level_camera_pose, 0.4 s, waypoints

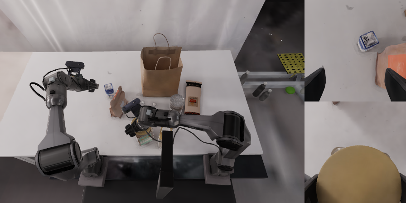R -53 747 322, -15 95 27, 83 -3 55, 89. L -298 657 480, 9 83 55, 99 0 -16, 71. Camera 900, 0 86 51, 100 0 0
R487687331485595527583497555089 L425664370509583555599500484071

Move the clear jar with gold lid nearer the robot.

R486688330481594528584500555048 L426664370509583555599500483072
